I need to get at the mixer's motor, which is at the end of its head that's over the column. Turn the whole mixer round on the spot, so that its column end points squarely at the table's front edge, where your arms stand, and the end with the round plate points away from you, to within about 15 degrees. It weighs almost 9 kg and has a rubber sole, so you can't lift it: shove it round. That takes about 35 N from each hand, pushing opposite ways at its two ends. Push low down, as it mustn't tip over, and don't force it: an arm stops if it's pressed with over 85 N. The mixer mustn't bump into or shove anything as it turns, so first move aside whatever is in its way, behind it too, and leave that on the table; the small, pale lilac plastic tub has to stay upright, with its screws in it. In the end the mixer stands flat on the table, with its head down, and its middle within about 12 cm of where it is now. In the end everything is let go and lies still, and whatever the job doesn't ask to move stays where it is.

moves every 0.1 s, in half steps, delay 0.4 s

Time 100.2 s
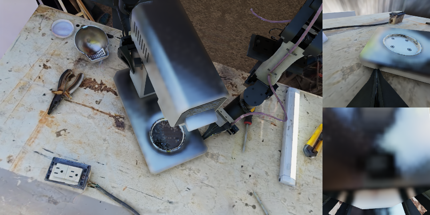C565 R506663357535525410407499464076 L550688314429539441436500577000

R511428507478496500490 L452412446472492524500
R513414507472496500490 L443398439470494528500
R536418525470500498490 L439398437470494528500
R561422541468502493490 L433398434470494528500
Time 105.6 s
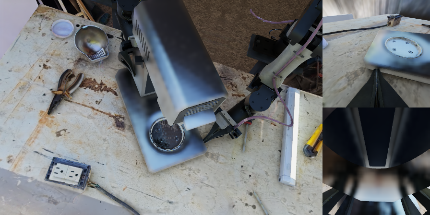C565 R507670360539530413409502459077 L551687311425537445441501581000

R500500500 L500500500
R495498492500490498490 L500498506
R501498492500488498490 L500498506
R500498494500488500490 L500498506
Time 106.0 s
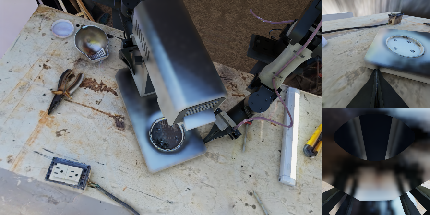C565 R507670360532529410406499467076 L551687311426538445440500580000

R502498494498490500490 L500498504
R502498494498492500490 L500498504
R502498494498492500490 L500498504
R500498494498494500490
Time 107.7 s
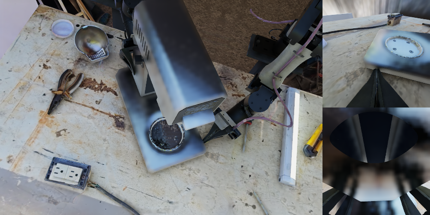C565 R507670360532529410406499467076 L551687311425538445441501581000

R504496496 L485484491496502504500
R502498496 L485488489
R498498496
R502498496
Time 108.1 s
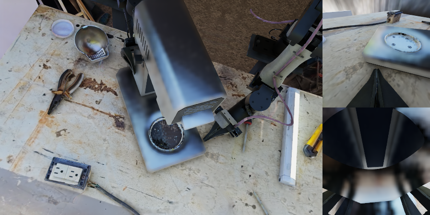C565 R507670360527529408404498471077 L552688313425539446441500581000

R502498496
R508476497488496499490 L481498490500502500500
R512452497478498500490 L461494483498506500500
R516430499468498499490 L449490482496508502500
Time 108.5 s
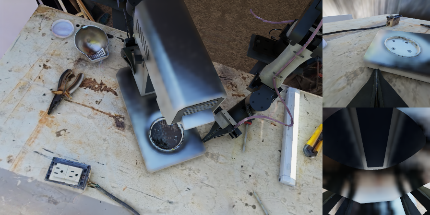C565 R507670360528529409404498471077 L551686312424536446442501581000

R516408499460498499490 L441486483494510504500
R535408513460504495490 L429480482494510505500
R556410527460510493490 L420478477491510507500
R563408537461514491490 L410480475493510507500
R500500500500500500490 L500500500500500500500
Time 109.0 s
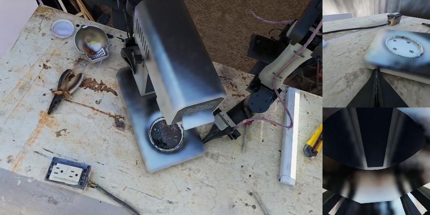C565 R507670360528529409404498471077 L550687311425538446441500581000

R500500500500500500490
R502498496498490502490 L511498509
R502498496498492502490 L511498509
R502498496498492500490 L509500509
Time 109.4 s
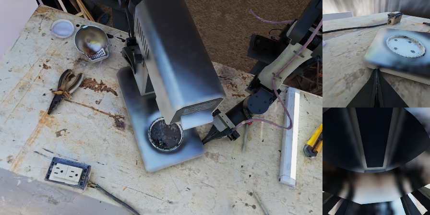C565 R508670360522529407403498476078 L549687310425539446441500581000

R502498496498492500490 L504496502
R502498496498494500490 L502494498
R500498496498494502490 L502494498
R500498496 L502496498
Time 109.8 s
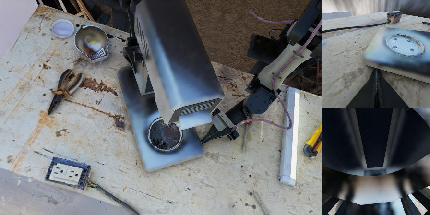C565 R508670360524529407403498475077 L550688311425539447442500581000

R502498496 L502496498
R504484498492498499490 L488488497496506504500
R508472501486500499490 L472478496491514507500
R510458501482502499490 L460472493489514509500
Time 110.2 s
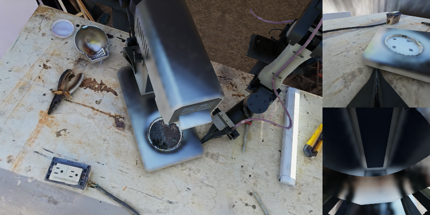C565 R508670360524529408403498474077 L550688311425539447442500582000

R512444501476502498490 L455468490489514509500
R510432503470502498490 L449464488487512509500
R512418503464504497490 L437456487485514511500
R536418521464508493490 L425458484487512513500
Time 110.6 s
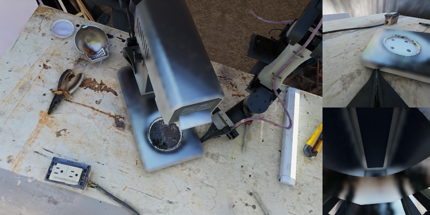C565 R508670360525529408404498474077 L549687312423538449445500583000

R561418537465512491490 L413458481487512513500
R582418551465516487490 L401458478487512513500
R500500500500500500490 L500500500500500500500
R500500500 L500500500500500500500
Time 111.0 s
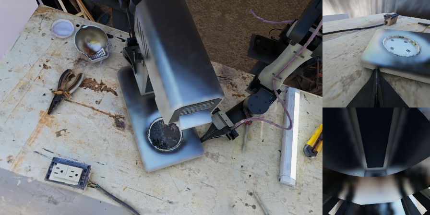C565 R508670360524529408403498474077 L549687311423538449445501584000

R504496498498494502490 L501500508
L496498504
L496496502
L496498502
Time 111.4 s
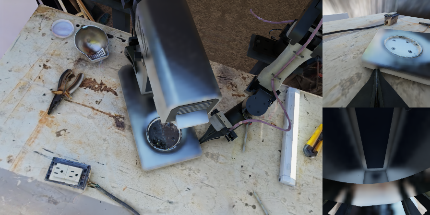C565 R509670360522529407403499477077 L548687311423538449445501584000

L496498502
hold
R506484500492500501490 L483490489498506504500
R512470503486502501490 L468484479494512505500
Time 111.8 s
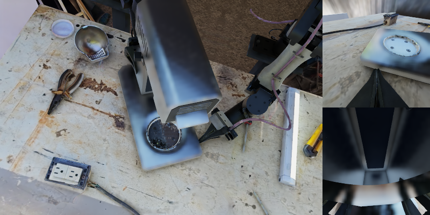C565 R509670360522529407403499476076 L548687311422538450446501584000

R514456503480502500490 L456478478491512507500
R514442503474504498490 L445476482491512507500
R516428503468504497490 L433468485487514509500
R518414505462504497490 L421462488485518513500
R542412521462512493490 L407460486485518513500
R500500500500500500490 L500500500500500500500
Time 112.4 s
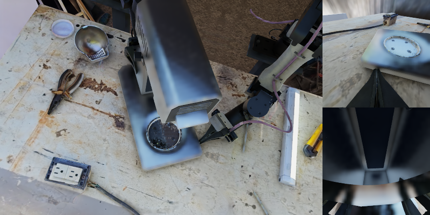C565 R509670360522529407403499476076 L548687310422538451447500585000

R500500500500500500490 L500500500
R495498494498494500490 L503498508
R498498496498494502490 L502494502
R498496496 L504494500
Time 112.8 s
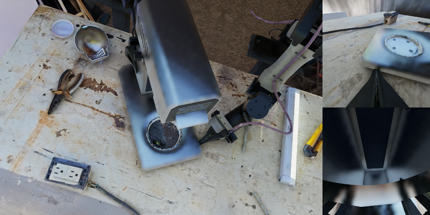C565 R509670360518529406402498481077 L547688310422539451447500585000

R498496496 L502494498
R498498498 L500494498
R498498498 L500496500
R498498498
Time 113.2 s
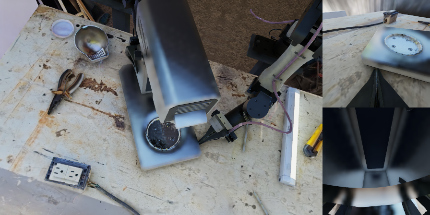C565 R509670360520529406402498479077 L548688311422540452447500585000

R498496498
R498496498
R498498498
R498496498
R498496498
R502488500494498502490 L485488493496508506500
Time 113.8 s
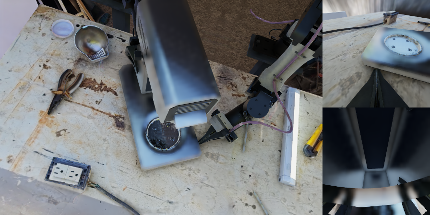C565 R509670360520529406402498479077 L548687310422539451447500585000

R506478502490500501490 L467474485489512509500
R510470503486500501490 L453468484487514511500
R512460505482500501490 L447466486487514511500
R510452505478500500490 L437460485485514513500
R511442507474502500490 L425452486481516515500
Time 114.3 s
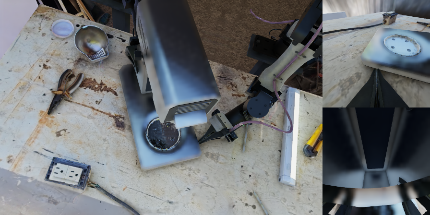C565 R509670360520529406402498479077 L547686310420538453449500586000

R500500500500500500490 L500500500500500500500
hold
L506504500
R506498502 L506504500
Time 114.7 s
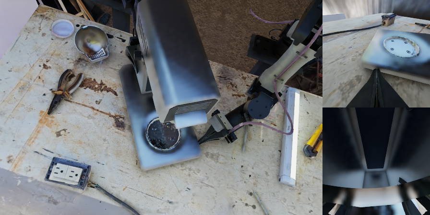C565 R509670360520529406402498479077 L547686310420538454450500586000

R510484501492498499490 L492508495500502502500
R512470501486498499490 L477510490498506502500
R514456501482498499490 L465512491498508502500
R516442503476498498490 L457512490498508502500
R518430503470500498490 L446510496498510502500
R522416506464500495490 L434504501496514504500
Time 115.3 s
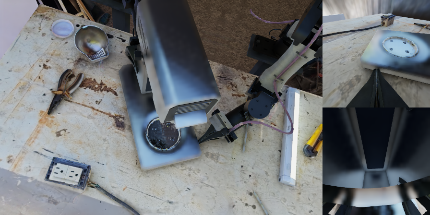C565 R509670360520529406402498479077 L547686310420537454450500587000

R500500500500500500490 L500500500500500500500
L500500500500500500500
R500508500 L502498500
R504506500 L502496498
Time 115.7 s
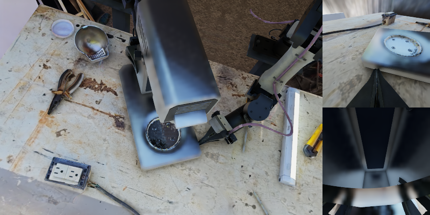C565 R509670360520529406402498479077 L547687310420538454450500587000

R504506500 L502496496
R504506500 L502496498
R504506500 L502498496
R504506500 L502498496
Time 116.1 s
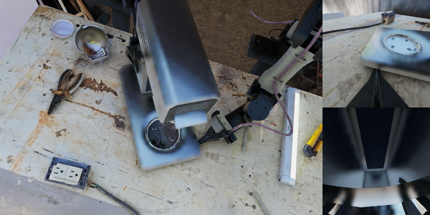C565 R509670360520529406402498479077 L547688310420539454450500587000

R504506500 L502500496
R504506500 L502500496
R510486501492498499490 L486496497498514502500
R518464499482498499490 L470492498496528504500
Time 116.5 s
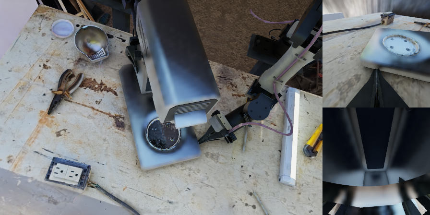C565 R509670360520528406402498479077 L547688310419538455451500587000

R522444502472498496490 L454490502494530504500
R524424502464498495490 L439492511494526504500
R547418518463512487490 L427492508494520504500
R570414534464528479490 L411492503494516505500
R500500500500500500490 L500500500500500500500
R500500500500500500490 L500500500
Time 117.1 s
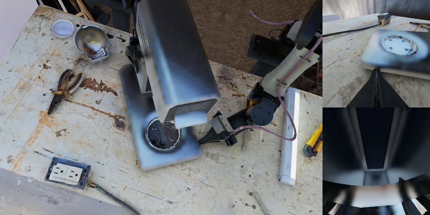C565 R509670360520528406402498479077 L547687310416537460457500590000

L502496506
L500496504
L502498504
hold
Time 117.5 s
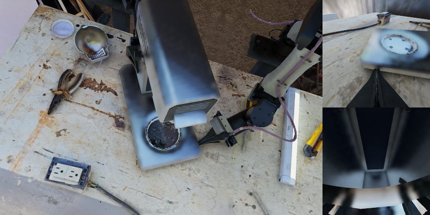C565 R509669360519527406402498480077 L547687310416538461458500591000

hold
L500500504
R506480500492500499490 L484498505498508504500
R512458499482502499490 L467496505495512508500
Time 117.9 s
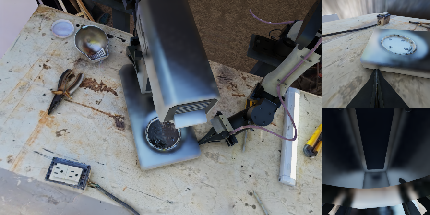C565 R509669360519527406402498480077 L547687310416538461458500591000

R518438501474500496490 L451494510493516507500
R520418502464502495490 L441496513494516505500
R543412517465516489490 L425498508494516505500
R566408533463532483490 L409498505494516505500
R500500500500500500490 L500500500500500500500
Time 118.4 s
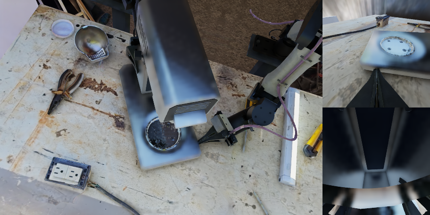C565 R509669360519527406402498480077 L547686310415536462459501591000

R500500500500500500467 L500500500500500500500
R496500494500488500466 L505504510
R496498496498498502469 L498500504
R496498496498498502469 L496498502
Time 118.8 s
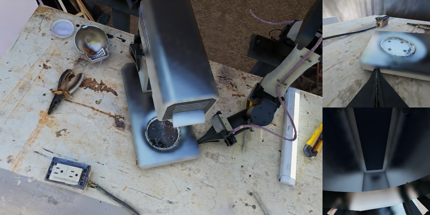C565 R511669361510526404401498490079 L546685309415536462460502592000

R496498496498498502469
R510478501490504499490 L476502500500514504500
R524458504482510499490 L454504498498526506500
R528440504474508498490 L437502505498528506500
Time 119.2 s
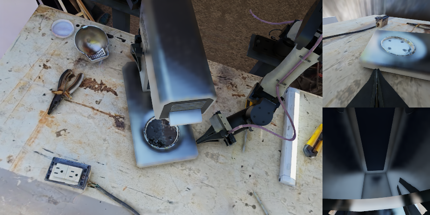C565 R511669361513527404401499486077 L546686310415536462460501592000

R530420502466510495490 L428512520498526504500
R539416509466516493490 L422512522498520502500
R549412516465524491490 L416512519498516502500
R500500500500500500490 L500500500500500500500
R500500500500500500490 L500500500500500500500
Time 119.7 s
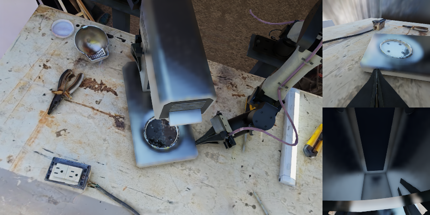C565 R511669361512526404401498488077 L545684309411533468466501594000

R504498500500494500490 L502504506
R506498500 L498504506
R506498500 L498502504
R506498500 L498502504
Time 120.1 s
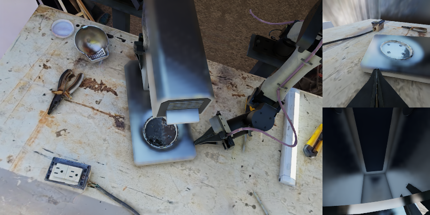C565 R512669361506526404400498494078 L544684309411532469467501595000

R510498505500500502490 L506518496502504498500
R513498507500502502490 L517534487504508496500
R512498505 L503530488504508496500
R508498505 L489530487506506496500
R516478503492504499490 L469534508508508495500
R524460504484504499490 L460538523510512495500
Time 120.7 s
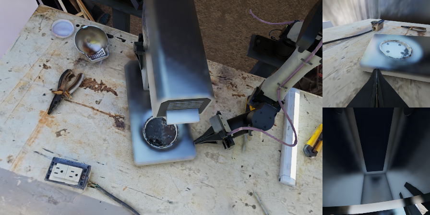C565 R513669361506526404400498494078 L544684309410532470468502595000

R530442504478502496490 L447540540510516495500
R538424505470502494490 L434544551510520495500
R547418512470512494490 L432548551511518493500
R555414518469522491490 L442554544515514491500
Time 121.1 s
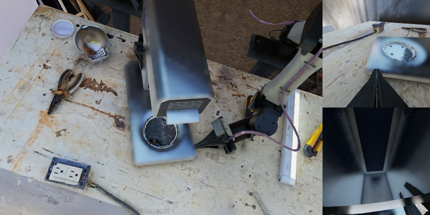C565 R513669361506526404400498494078 L543682306409530470470505595000

R562410525469530491490 L472558520517504489500
R500500500500500500490 L500500500500500500500
R500500500 L500500500
R500500496498492500490
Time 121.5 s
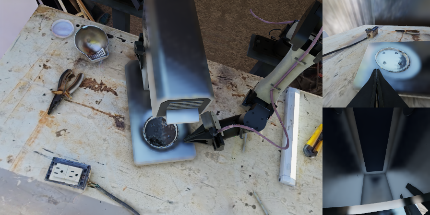C565 R513669361503526403400498496079 L533679311406527477479507597000

R498502496498494500490
R500500498498494500490
hold
hold
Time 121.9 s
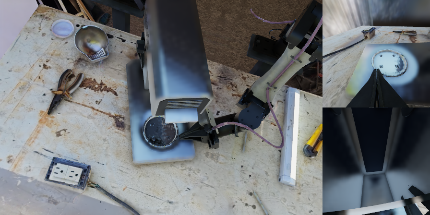C565 R513669362500526403400498500080 L531679312406526479480508598000

hold
R502502498500498500490 L519502491504498496500
R506502498500500500490 L537502485508494495500
R506500498 L552502482511494493500
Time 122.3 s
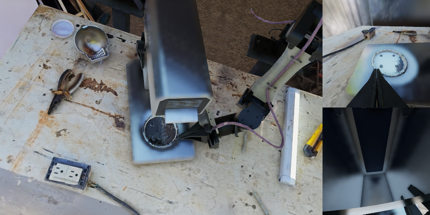C565 R513668362500525403400498499079 L531679312406526479480508598000

R506500498 L562502477513492491500
R506502498 L562504481515496491500
R506502498 L557508489517498491500
R506500498 L538530499513502493500
R506502498 L519552508510504495500
R506500498 L507568515508506495500
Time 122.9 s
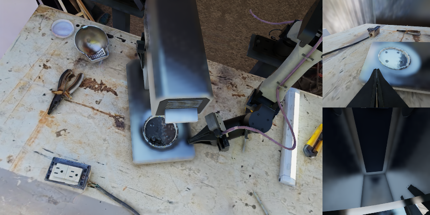C565 R513668362500525403400498499079 L539678307408529474475505597000

R506500498 L503582516508506497500
R506502498 L491570513508506497500
R506500498 L479542508506504498500
R514482499494500500490 L463518513502508500500
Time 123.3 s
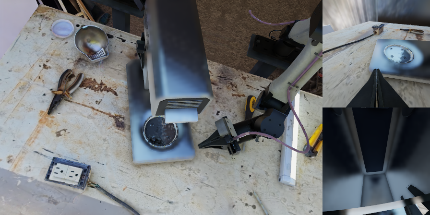C565 R513668362500525403400498499079 L545679305409532473472503596000

R522464498486500497490 L450512518500512502500
R526448498480502494490 L439518531500516502500
R530430498474502494490 L420518544500520502500
R540424505473512492490 L416518541500520502500
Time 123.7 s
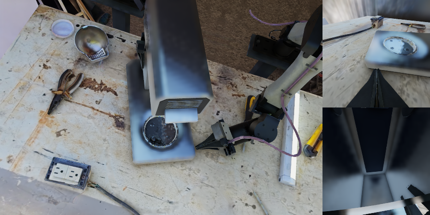C565 R513668362500525403400498499079 L544685306409534475473501596000

R547420512473524492490 L410516541500520502500
R500500500500500500490 L500500500500500500500
R500500500500500500490 L500500500500500500500
L505498506
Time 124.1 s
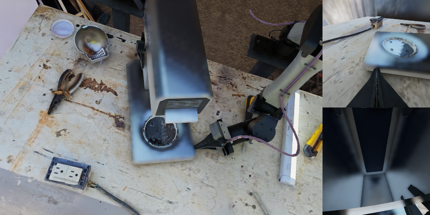C565 R513668362500525403400498499079 L544686306410535474473501596000

L505500506
L504498504
L500496504
L498494502
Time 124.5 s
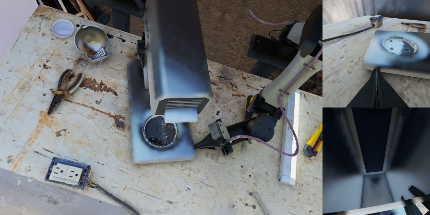C565 R514668362499525403400498501080 L544686306410535474473501596000

L498494502
R510480501492500497490 L479502512500508500500
R518458499484502497490 L460510521502514498500
R524438500477502492490 L445516534502518496500
R528418500469504489490 L432522547504522496500
R534414507467514487490 L426520546502520496500
R500500500500500500490 L500500500500500500500
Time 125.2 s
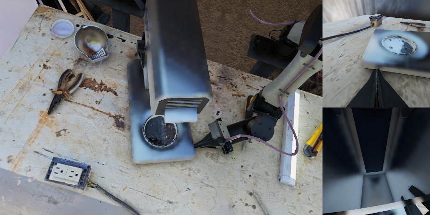C565 R514668362499525403400498501080 L544687307410536475473500596000

R500500500 L500500500500500500500
R500498500 L506500504
R498502496 L505500506
L506500504
